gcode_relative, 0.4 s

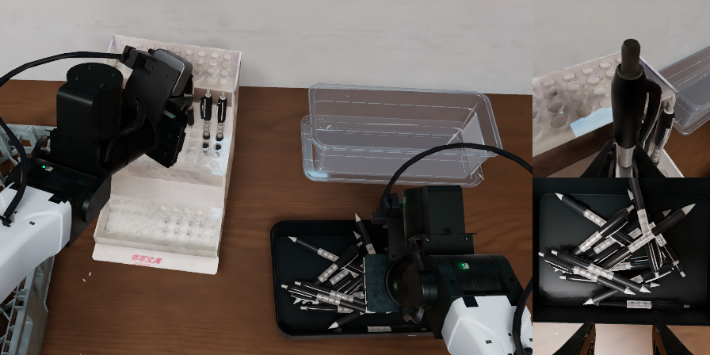R 305 -242 158, 41 1 -91, 4 -100 0, 33. L 508 24 264, 76 -55 -35, -59 -81 -1, 9. Camera 2 -7 879, 53 -10 -84, -4 -100 9

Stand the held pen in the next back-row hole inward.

T1 G91 G1 X-0.1 Y1.1 Z0.1 A0.4 B0.1 C0.0 S33.9
T2 G91 G1 X-0.1 Y0.1 Z-1.1 A0.0 B0.0 C0.0 S0.0
